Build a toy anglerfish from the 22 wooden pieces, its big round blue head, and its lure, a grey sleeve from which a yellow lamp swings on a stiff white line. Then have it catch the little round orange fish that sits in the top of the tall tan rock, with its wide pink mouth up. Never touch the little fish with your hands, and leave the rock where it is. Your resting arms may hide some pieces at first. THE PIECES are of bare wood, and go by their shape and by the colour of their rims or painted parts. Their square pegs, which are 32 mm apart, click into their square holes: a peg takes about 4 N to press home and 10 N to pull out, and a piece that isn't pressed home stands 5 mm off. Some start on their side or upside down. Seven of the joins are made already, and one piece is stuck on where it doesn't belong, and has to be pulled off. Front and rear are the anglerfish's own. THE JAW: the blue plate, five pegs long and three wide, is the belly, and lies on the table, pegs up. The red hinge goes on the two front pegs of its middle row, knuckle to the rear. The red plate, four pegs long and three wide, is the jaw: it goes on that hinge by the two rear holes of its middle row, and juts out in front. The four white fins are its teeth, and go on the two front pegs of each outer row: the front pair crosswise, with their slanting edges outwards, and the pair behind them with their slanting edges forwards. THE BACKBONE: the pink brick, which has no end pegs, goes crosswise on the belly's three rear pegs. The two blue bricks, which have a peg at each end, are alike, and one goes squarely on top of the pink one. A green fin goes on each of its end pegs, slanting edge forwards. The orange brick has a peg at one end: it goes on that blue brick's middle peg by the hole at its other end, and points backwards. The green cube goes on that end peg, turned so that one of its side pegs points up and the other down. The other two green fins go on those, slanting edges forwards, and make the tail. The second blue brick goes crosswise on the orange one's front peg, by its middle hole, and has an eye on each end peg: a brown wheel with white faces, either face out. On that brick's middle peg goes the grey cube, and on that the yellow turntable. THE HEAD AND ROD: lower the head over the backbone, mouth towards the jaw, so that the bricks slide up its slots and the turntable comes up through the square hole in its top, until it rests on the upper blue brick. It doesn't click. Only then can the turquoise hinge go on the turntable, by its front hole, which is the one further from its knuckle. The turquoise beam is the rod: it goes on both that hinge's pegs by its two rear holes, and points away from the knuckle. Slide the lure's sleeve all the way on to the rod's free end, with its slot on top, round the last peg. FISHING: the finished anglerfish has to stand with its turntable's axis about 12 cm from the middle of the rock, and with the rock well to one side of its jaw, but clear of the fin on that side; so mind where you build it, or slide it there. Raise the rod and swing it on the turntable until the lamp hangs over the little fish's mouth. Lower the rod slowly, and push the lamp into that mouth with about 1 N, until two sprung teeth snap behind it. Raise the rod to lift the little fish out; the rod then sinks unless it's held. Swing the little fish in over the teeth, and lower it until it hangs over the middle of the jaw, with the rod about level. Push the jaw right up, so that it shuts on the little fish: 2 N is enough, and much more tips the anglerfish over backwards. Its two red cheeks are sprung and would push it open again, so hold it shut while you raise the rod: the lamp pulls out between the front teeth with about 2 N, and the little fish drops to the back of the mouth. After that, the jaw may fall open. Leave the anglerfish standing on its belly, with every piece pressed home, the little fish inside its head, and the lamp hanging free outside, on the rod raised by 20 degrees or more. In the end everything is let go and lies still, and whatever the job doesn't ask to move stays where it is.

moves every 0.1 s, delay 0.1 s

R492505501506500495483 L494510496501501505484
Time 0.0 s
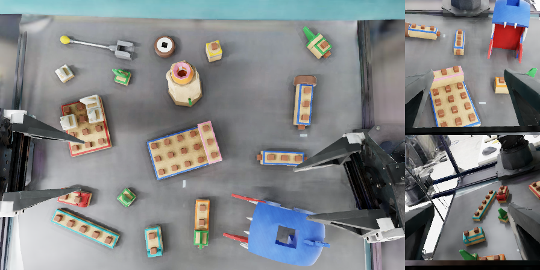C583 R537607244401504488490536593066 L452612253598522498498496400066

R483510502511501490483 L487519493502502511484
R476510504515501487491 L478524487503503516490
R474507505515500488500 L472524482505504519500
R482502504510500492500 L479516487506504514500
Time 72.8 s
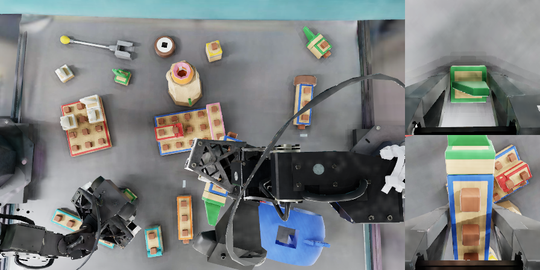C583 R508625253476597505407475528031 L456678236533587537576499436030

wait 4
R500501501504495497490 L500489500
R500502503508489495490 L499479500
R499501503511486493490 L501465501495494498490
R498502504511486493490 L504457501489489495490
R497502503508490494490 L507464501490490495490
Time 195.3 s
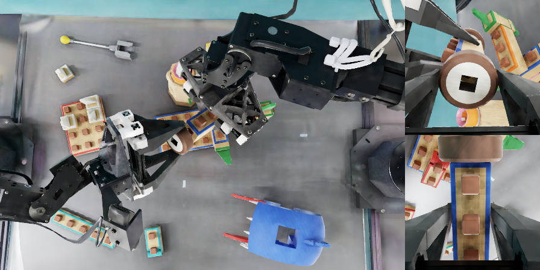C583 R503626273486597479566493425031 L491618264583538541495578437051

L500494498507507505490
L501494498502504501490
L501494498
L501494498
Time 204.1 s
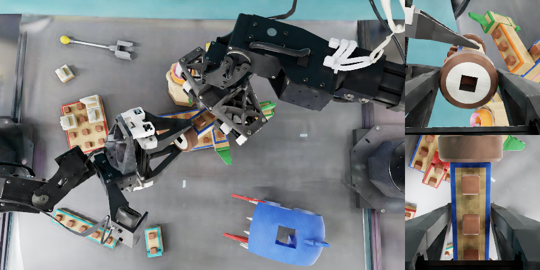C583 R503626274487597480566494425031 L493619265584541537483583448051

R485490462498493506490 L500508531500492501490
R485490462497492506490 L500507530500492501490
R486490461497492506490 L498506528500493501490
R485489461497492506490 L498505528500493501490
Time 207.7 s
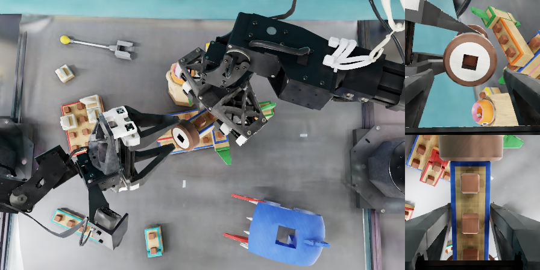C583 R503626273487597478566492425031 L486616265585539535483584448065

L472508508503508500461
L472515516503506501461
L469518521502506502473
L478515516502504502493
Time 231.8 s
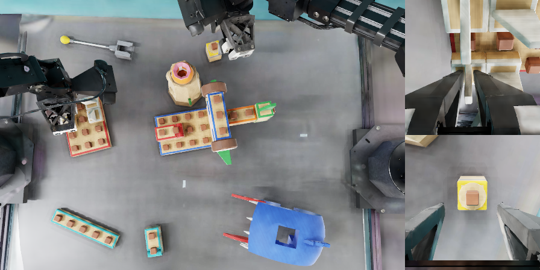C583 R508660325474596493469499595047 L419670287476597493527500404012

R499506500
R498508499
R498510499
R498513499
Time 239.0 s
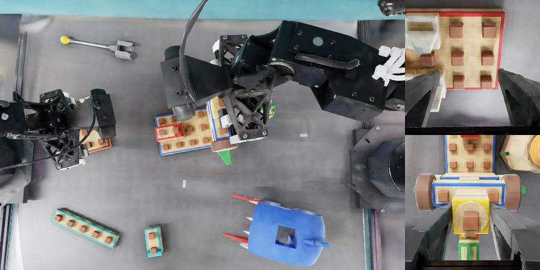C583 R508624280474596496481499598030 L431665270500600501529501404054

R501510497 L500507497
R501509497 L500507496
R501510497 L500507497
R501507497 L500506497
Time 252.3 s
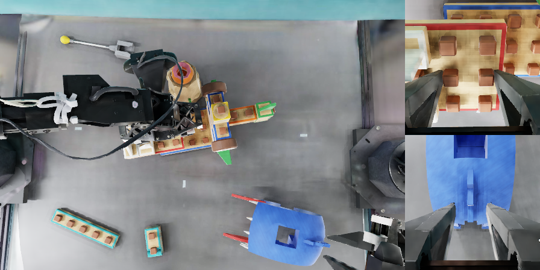C583 R556632219448585512521499598026 L480658273498600500598502520045

L502495500
L502495500
L502496500
L501497500
hold
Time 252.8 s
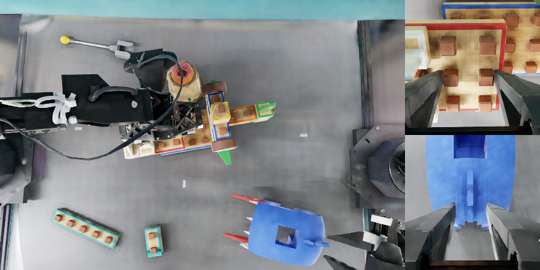C583 R556632219448585513521498598026 L480657273499600500598501520045

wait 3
L500503500
L500504500
L500505500
L500507500
L499507500
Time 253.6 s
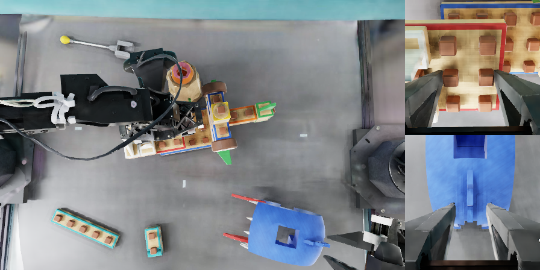C583 R556632219448585513521498598026 L480657273500600500598500520045

L498507500
L497507500
L497507500
L497507500
L497507500
L497506500
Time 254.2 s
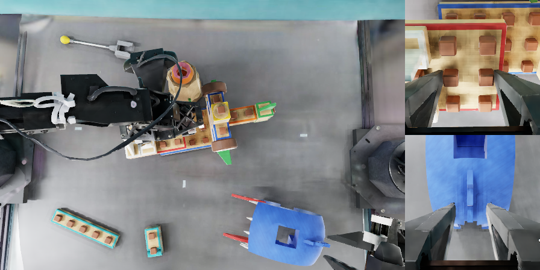C583 R556632219448585513521498598026 L481657273501600501598499520045

L498504500
L499502500
hold
hold
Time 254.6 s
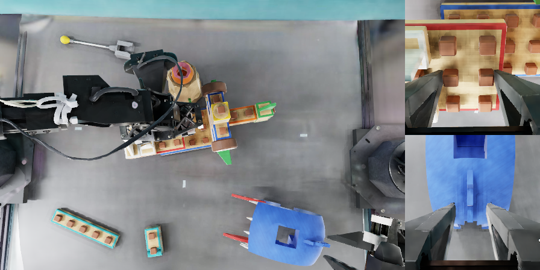C583 R556632219448585513521498598026 L480658273500600500598500520045

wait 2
L500501500
L500502500
L500503500
L500502500
L500502500
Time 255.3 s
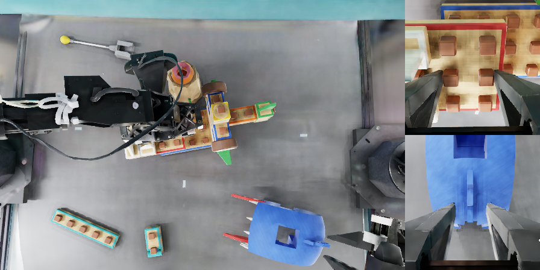C583 R556632219448585513521498598026 L480659273500600500598500520045

L500502500
L500502500
L500503500
L500503501
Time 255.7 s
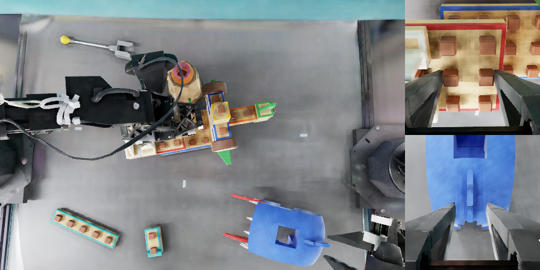C583 R556632219448585513521498598026 L480660273500600500598500520045

L500503501
hold
hold
hold
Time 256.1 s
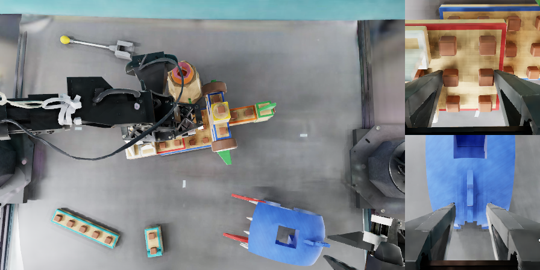C583 R556632219448585513521498598026 L480660273500600500598500520045

hold
L498505500
L497509499500500502490
L494513499499500503490
L493518499499500505490
L493516499499500504490
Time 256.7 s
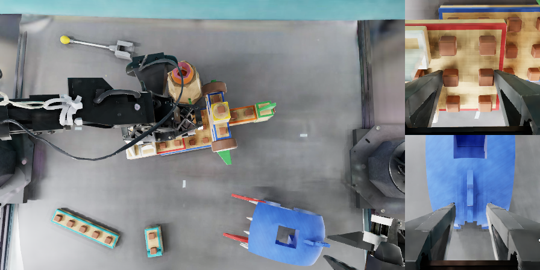C583 R556632219448585513521498598026 L480662273500600500598500520045

L492515499499500504490
L491515498499500505490
L491515498499500505490
L491515498499500505490
L496506499499500502490
L501497500500500499490
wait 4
R500502500500501501500 L500500500500500500517
R499503500 L500500500500500500517
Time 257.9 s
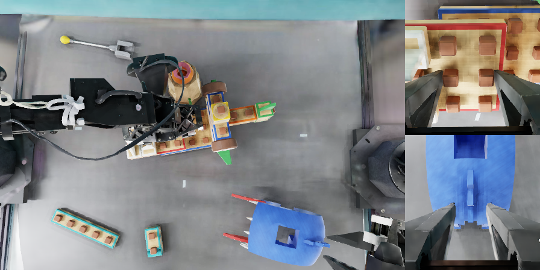C583 R556632219448584513521499598026 L480662273499600500598500520046

R498505501 L500500500500500500515
R498507501
R498509502
R498510503
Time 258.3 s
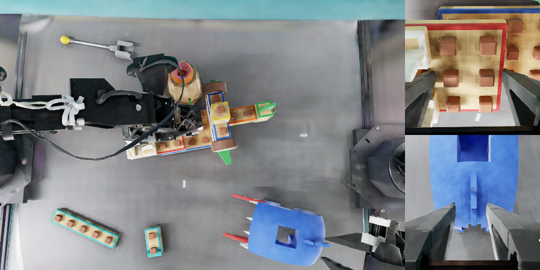C583 R555632218447584512521500598026 L480662273499600500598501520060

R498510505
R497511505
R496511505
R496511505
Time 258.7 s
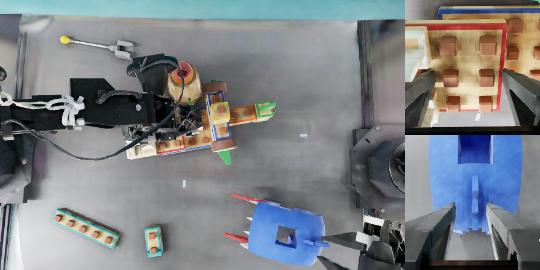C583 R554634218447584512521500598026 L480662273499600500598501520060

R497510505
R497510505
R497511505
R498509505
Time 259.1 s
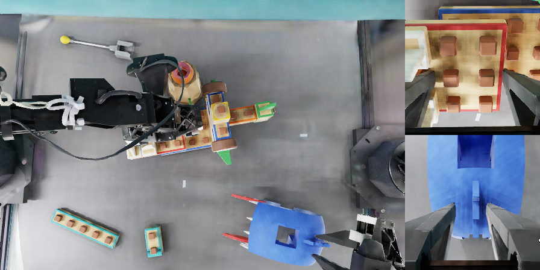C583 R552636218447584512521500598026 L480662273499600500598501520060

R499507505
R501505504
R501505504
R501505504
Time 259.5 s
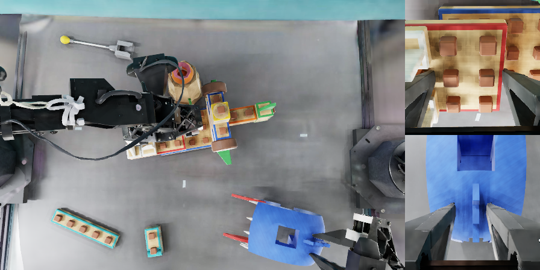C583 R551637218447584512521500598026 L480662273499600500598501520060

R501504504
R501503503
R501503502
hold
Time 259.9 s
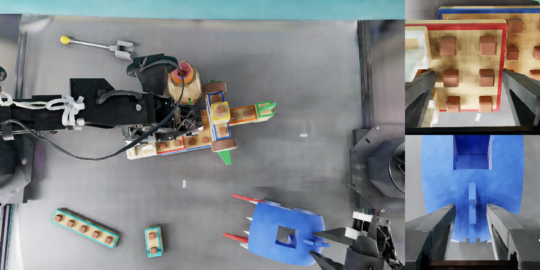C583 R552638219447584513522499598026 L480662273499600500598501520060

hold
R500500500500500500473
R500500500500500500473
R500500500500500500487
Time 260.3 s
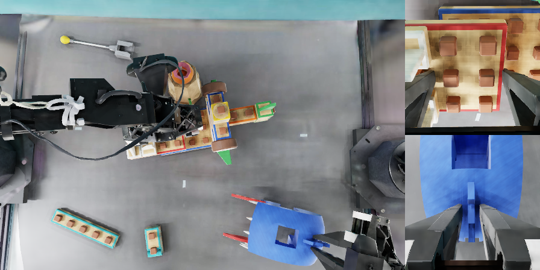C583 R552638219447584513522499598009 L480662273499600500598501520060

R500500500500500500495
R500500500500500500495
R500500500500500500495
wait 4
R500489500 L500491500
R500478500499500500495 L500481500
R499471499495497507495 L499470499500507500500
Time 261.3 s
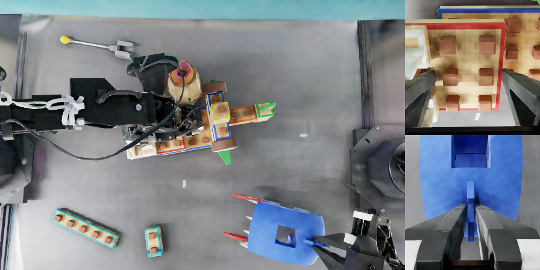C583 R552637220448584514522498598006 L480661273499600500598501520060

R497468498490494515495 L499461498500514499500
R497468497488491519495 L498459496500518499489
R499471496488490519495 L497458494500519498489
R499471496488490519495 L496460491501519498493
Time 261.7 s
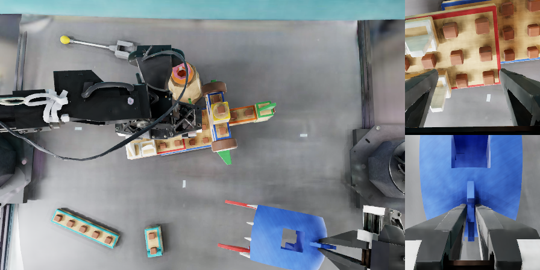C583 R551629220438578504518509598006 L480652273498600500600502506057

R499470497488491519495 L494460489501519498500
R500469497488491519495 L490466482501520499500
R500469497489491520495 L488470478500520499500
R500467497490491520495 L485478473500520499500
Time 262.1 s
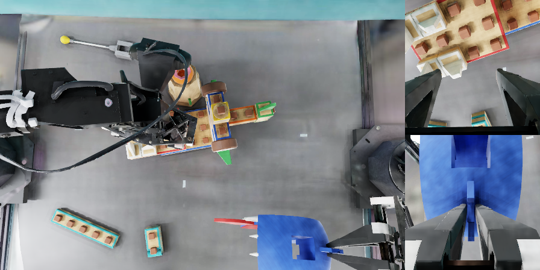C583 R550619221421559485503528596006 L477639269499600500598501479051

R500465496490491520495 L482483470500520499500
R500464497491491521495 L479492468500520500500
R499462499491492521495 L477497466500520500500
R498459501493493522495 L477500467500520500500
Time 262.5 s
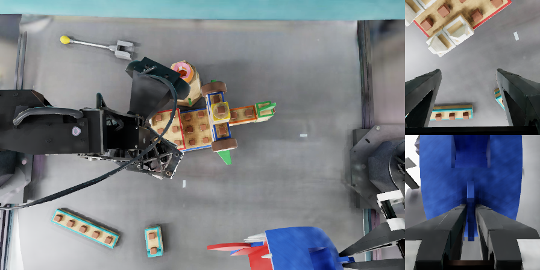C583 R550607220412536470486540591006 L472633259500600500590500456051

R499456501494494522495 L478501467500520500500
R499455501496494522495 L479502469500519500500
R499454502498495521495 L480502470500518500500
R499465502500497515495 L484502479500513501500
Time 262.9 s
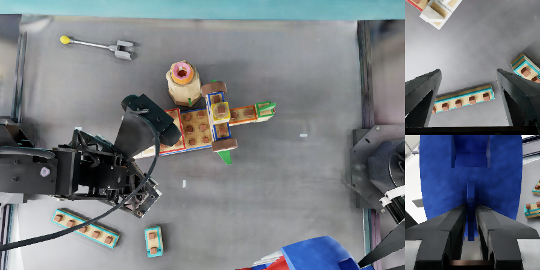C583 R549595221408513463471542586006 L466633249501600500578499438051

R496466508502500514495 L485502479500513501500
R493461513503502515495 L484503478500514501500
R492461517503504515495 L484503480500513501500
R489469524506507511495 L484503478500514500500
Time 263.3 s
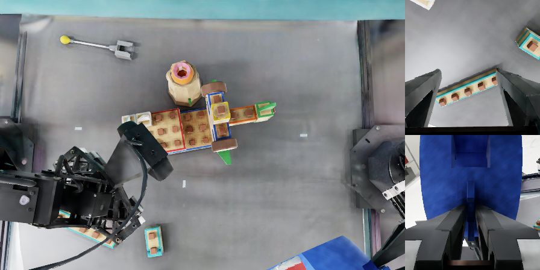C583 R547583225407496463464534587006 L461633241501600500565499424051

R487476528510509509495 L483503477500515500500
R486481528509509506495 L485503479500513501500
R486486529510509503495 L484503478500513501500
R490490519507505500495 L489504486500509501500
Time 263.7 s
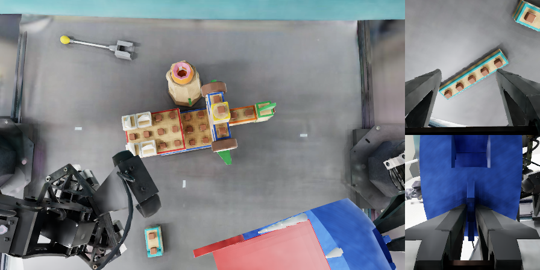C583 R543578233405489472470524592006 L457633234501600499553499416051

R488492524509507499495 L487504484500510501500
R487492523510507499495 L488504484500510501500
R484492532510508496495 L485505480501513501500
R483491535510508494495 L484508478501515501500
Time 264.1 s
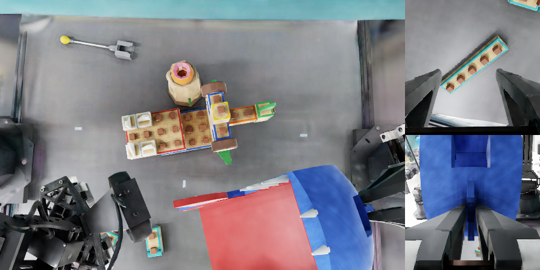C583 R539578243402495479479512597006 L453633228501600499542499409051

R484492535509508494495 L485508480500514500500
R484492534508506491495 L486512481500514500500
R483491534507504489495 L485516481500515501500
R485490532506504490495 L487517483501513501500
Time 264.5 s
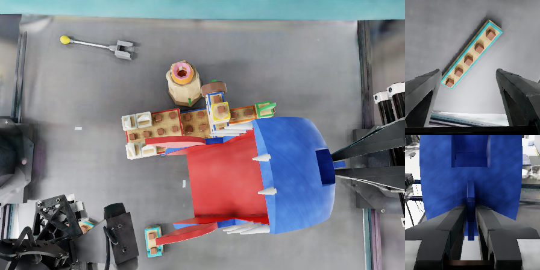C583 R534578253401507486486503599006 L449634222501600499528498404051

R485491533506503489495 L488522485501514501500
R483491533506501487495 L489528487501516501500
R486490528505501490495 L492526490501513501500
R486492529504501488495 L493530493501514502500
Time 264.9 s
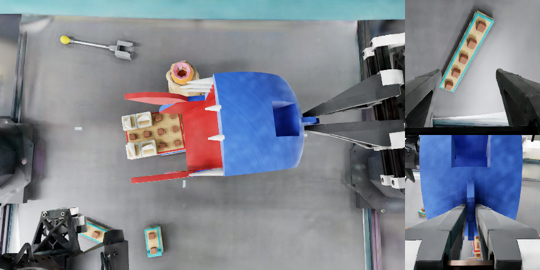C583 R527579267404528491490496599006 L446640216502600498508498400051

R484494531504500485495 L494535495501516502500
R488492523502500490495 L495529497501512502500
R490498520501499489495 L495531497501513501500
R491504517501498487495 L494535497501516501500
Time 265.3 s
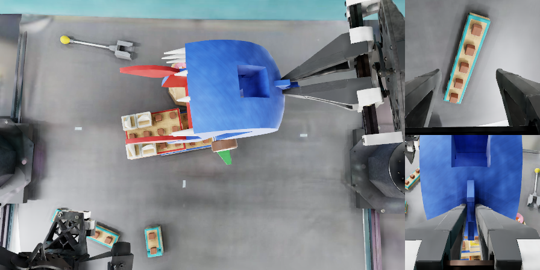C583 R523581276411546493489495599006 L445649214502600498492498400051

R492502512501498491495 L495529497501512502500
R495502508500498492495 L495527498501511502500
R496502504500498492495 L495526499501511502500
R496503503500498492495 L494526499501511502500
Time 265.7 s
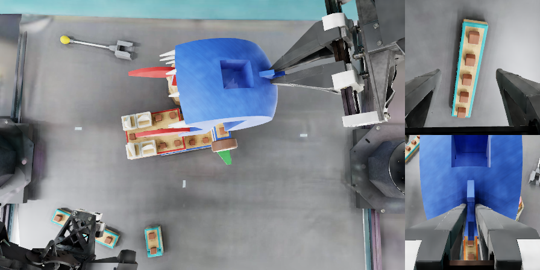C583 R521586280419558491486496599006 L445656213502600498478498402051

R496500501500498495495 L494522498501508502500
R496498498500498498495 L494520499501506502500
R496497496500498500495 L495518500501504502500
R495496495500498501495 L495516500501503502500
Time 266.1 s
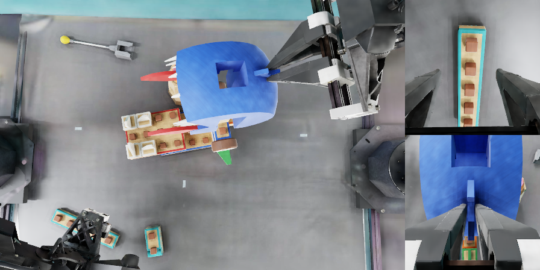C583 R522592283428569490484498599006 L445662213501600498468498405051

R495496494500498501495 L495515500501503502500
R495497494500498501495 L494515500501503501500
R495497493500498501495 L494515500501503501500
R496496494 L494513501501503502500
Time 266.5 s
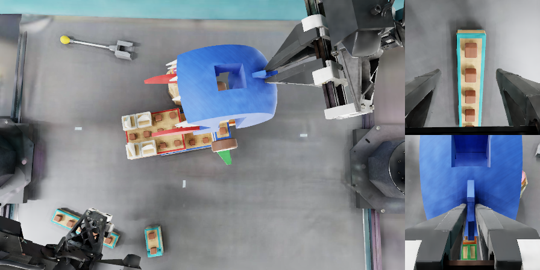C583 R522594283430571490484498599006 L445665212502600498466498406051

R496494493499498502495 L494510502501502502500
R496492493499498503495 L494508502
R496493493499498503495 L495507501
R496491494500499503495 L495507501
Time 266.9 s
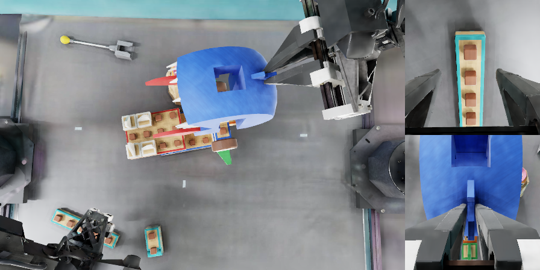C583 R522595283431572489483499599006 L444666212502600498464498407051

R496491494500499503495 L495507501
R496492495500499503495 L496505501
R497492497 L497503500
R498494498
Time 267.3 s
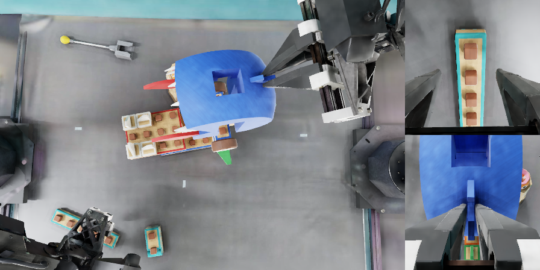C583 R521594282431571488482499598006 L444668213501600498464499407051

R499495499
R500496499
R500497500
hold
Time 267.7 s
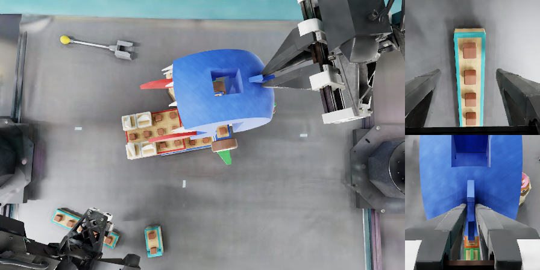C583 R520593281430570488482499598006 L443668213500600498463499407051

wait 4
R502501501
R503500501500499500495
R504502501
R504506502
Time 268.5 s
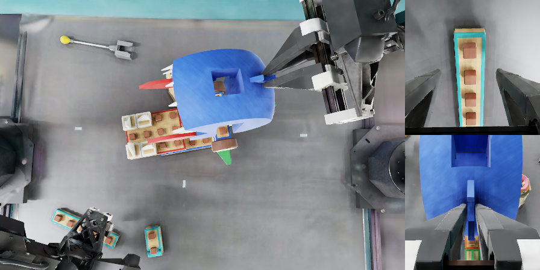C583 R521592281429569488482499598006 L443668213500600498463499407051

R504507502
R503510502
R503510503
R503510503
